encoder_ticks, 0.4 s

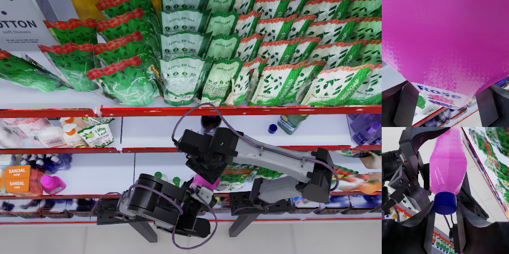R joints 67 69 64 -75 0 17, 60 -56 168, 7 16 -98, 78 -63 -5, 30. L joints -110 111 14 51 -76 -34, 74 -31 9, 85 -50 -17, -52 -83 -18, 73. Camera -232 28 1178, 42 -3 -91, -7 -100 0
2815,2831,2779,1193,2046,2238,30,791,3306,2209,2632,1183,1666,73

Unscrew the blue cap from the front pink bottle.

2812,2833,2864,1130,2038,2200,0,793,3305,2208,2625,1184,1668,34
